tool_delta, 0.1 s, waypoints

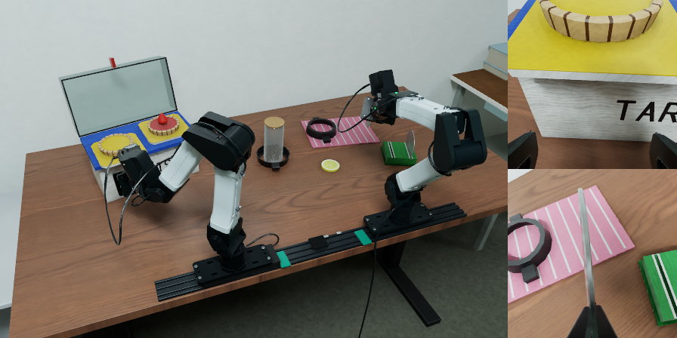R 389 716 1224, 11 59 80, 97 13 -23, 3. L -353 780 994, -49 35 80, 85 -1 53, 68. Camera 922, 0 61 79, 100 0 0

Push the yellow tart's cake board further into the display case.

R495552530510489475497 L517503509499502502501
